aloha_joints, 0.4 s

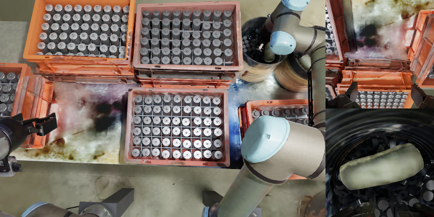R joints 74 -48 66 -108 -90 -76, 765 -381 94, 0 1 -100, -88 48 0, 25. L joints 73 -127 113 -104 -81 -15, 375 372 414, 49 2 -87, -2 100 1, 88. Camera 268 11 1013, 22 3 -97, 2 -100 -2
[1.277, -2.208, 1.964, -1.821, -1.420, -0.261, 1.00, 1.293, -0.842, 1.146, -1.888, -1.568, -1.335, 0.29]

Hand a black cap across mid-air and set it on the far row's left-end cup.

[1.277, -2.208, 1.964, -1.821, -1.420, -0.261, 1.00, 1.293, -0.839, 1.153, -1.896, -1.568, -1.335, 0.29]
